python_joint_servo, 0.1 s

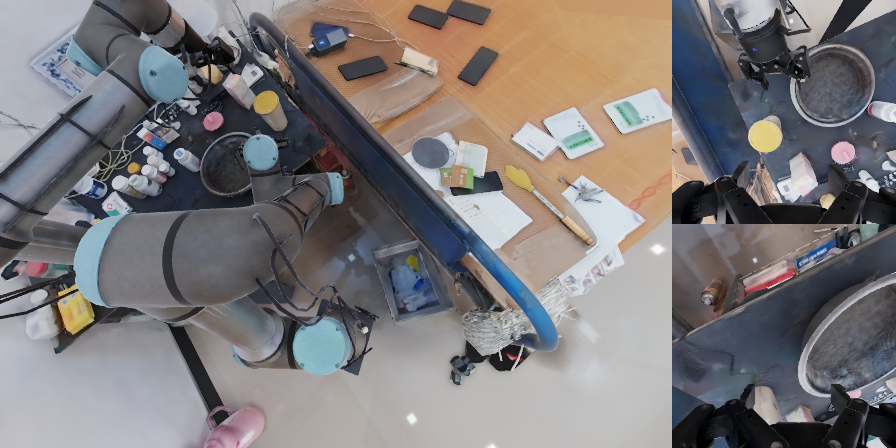R joints 108 -70 129 -181 -70 -4, 468 174 82, 37 49 -79, -53 81 25, 87. L joints 75 -91 99 -106 -85 -45, 537 242 296, 16 5 -99, -51 86 -5, 88. Camera 137 -345 909, 18 25 -95, 32 -93 -19
right.servo_j([1.891, -1.228, 2.244, -3.161, -1.221, -0.070])
right.gripper.move(0.087)
left.servo_j([1.317, -1.596, 1.733, -1.853, -1.486, -0.789])
left.gripper.move(0.088)

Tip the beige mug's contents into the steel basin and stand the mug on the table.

right.servo_j([1.767, -1.062, 2.293, -3.729, -1.057, -0.277])
left.servo_j([1.357, -1.294, 1.573, -1.858, -1.566, -1.012])
